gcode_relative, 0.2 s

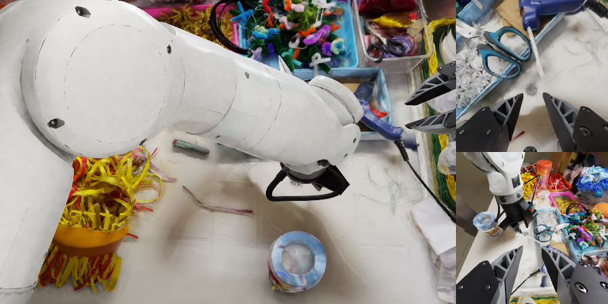R 404 -273 212, 0 67 -74, 100 0 0, 32. L 367 -131 56, 13 -11 -99, -64 -77 0, 35. Camera 93 -20 812, 37 2 -93, 5 -100 0

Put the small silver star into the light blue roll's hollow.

T2 G91 G1 X1.4 Y0.7 Z-19.4 A-0.1 B0.1 C0.1 S42.6
